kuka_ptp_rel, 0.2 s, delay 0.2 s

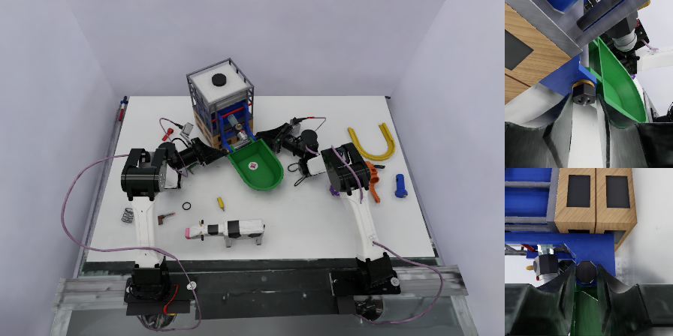R joints 17 152 85 67 -37 91, 530 -12 60, 59 81 1, 1 0 -100, 22. L joints -3 135 57 78 59 -53, 452 137 65, 50 -87 1, -54 -30 79, 25. Camera -169 60 981, 52 -3 -86, -3 -100 2

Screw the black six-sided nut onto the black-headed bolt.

R: GRIP(0.0)
L: PTP_REL {A1 -0.45, A2 -0.83, A3 -1.16, A4 0.64, A5 -0.46, A6 7.36}
L: GRIP(0.0)
